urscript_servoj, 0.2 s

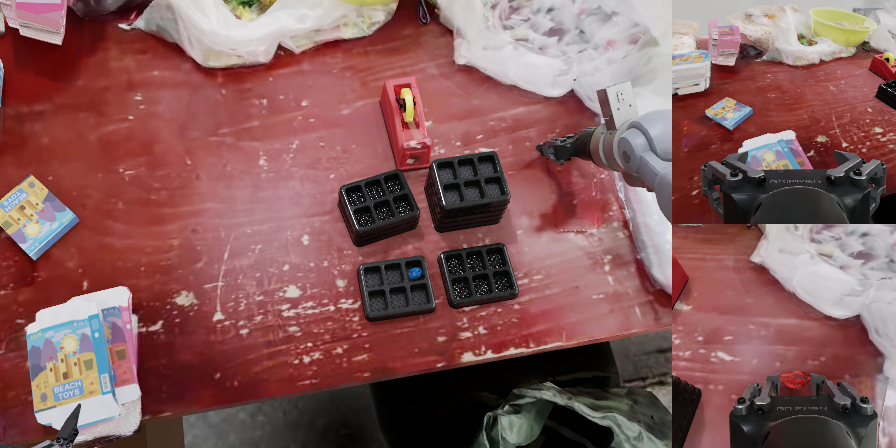R joints -13 36 -45 58 71 -32 -8, 647 -465 24, 56 9 -83, 16 -99 0, 36. L joints 128 -71 -75 -137 -29 30 31, 309 333 205, 80 -24 -55, -29 -96 -1, 102. Camera 87 10 1030, 42 -7 -90, -17 -98 0
servoj([-0.2244, 0.6306, -0.7914, 1.0120, 1.2456, -0.5511, -0.1477]) # right
rq_move(165) # right
servoj([2.2362, -1.2462, -1.3010, -2.3887, -0.4983, 0.5252, 0.5467]) # left
rq_move(0) # left

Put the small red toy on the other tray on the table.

servoj([-0.2113, 0.5918, -0.7744, 1.0820, 1.2637, -0.5803, -0.1232]) # right
rq_move(192) # right
